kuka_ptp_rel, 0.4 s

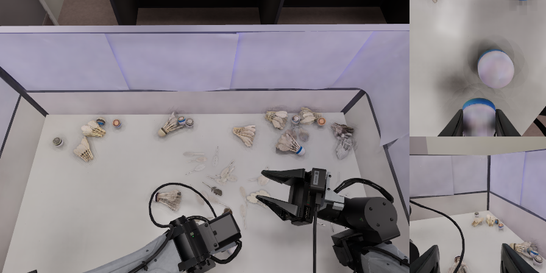R joints 18 82 25 69 -54 10, 276 -137 243, 29 95 12, 96 -29 0, 50. L joints -65 119 88 -58 2 1, 161 9 36, -3 -4 -100, -91 -40 4, 24. Camera 142 -10 763, 43 -1 -90, -1 -100 0

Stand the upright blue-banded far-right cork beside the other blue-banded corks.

R: PTP_REL {A1 0.07, A2 -0.19, A3 0.00, A4 -0.28, A5 0.20, A6 0.03}
R: GRIP(50.1)
L: PTP_REL {A1 -0.06, A2 1.48, A3 0.02, A4 1.38, A5 -0.09, A6 0.09}
L: GRIP(18.1)
